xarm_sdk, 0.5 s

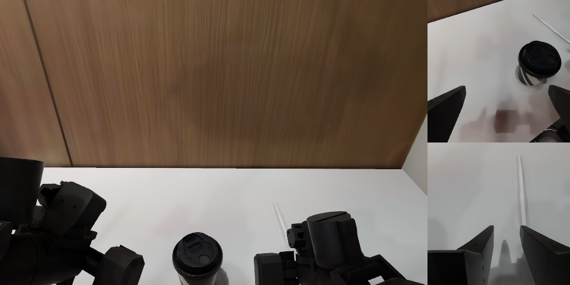R 381 -150 59, 76 10 -65, 11 -99 -3, 26. L 316 156 179, 64 -39 -66, -50 -87 3, 85. Camera 35 30 541, 84 -5 -53, -3 -100 4
right.set_servo_cartesian([381.2, -150.1, 58.6, -177.6, -49.8, 4.3])
right.set_gripper_position(255)
left.set_servo_cartesian([316.2, 155.9, 179.1, 177.3, -48.7, -27.7])
left.set_gripper_position(844)

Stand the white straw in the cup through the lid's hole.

right.set_servo_cartesian([385.9, -160.0, 56.5, -178.1, -48.4, 3.4])
right.set_gripper_position(250)
left.set_servo_cartesian([313.5, 161.3, 179.4, 178.7, -50.4, -30.7])
left.set_gripper_position(849)
